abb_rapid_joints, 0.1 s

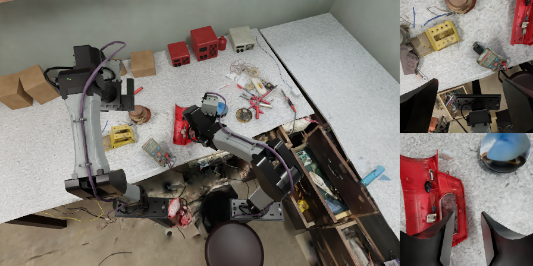R joints 44 91 56 -11 34 41, 340 -9 101, 80 -1 -60, -12 -98 -15, 36. L joints 11 85 109 -86 5 10, 277 272 299, 47 0 -88, 0 -100 0, 87. Camera -132 -20 913, 46 2 -89, 2 -100 -1
T_ROB_R: MoveAbsJ [44.0,91.3,55.7,-10.7,34.3,41.0], vmax, fine, tool0;
T_ROB_R: g_MoveTo 36.4;
T_ROB_L: MoveAbsJ [11.0,85.0,109.3,-86.3,5.2,9.7], vmax, fine, tool0;
T_ROB_L: g_MoveTo 87.0;

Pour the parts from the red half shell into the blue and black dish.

T_ROB_R: MoveAbsJ [44.7,94.0,49.8,-0.4,28.2,38.8], vmax, fine, tool0;
T_ROB_R: g_MoveTo 48.4;
